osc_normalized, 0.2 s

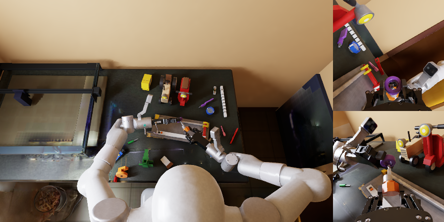R 424 -60 104, 67 73 -9, 70 -67 -25, 30. L 476 -2 134, 11 -99 -2, -47 -7 88, 33. Camera 36 52 1191, 42 0 -91, 0 -100 0

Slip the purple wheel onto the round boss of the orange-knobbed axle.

[0.000, 0.000, 0.000, 0.000, 0.000, 0.000, 1.00, -0.017, -0.010, -0.011, -0.002, -0.015, -0.027, 1.00]
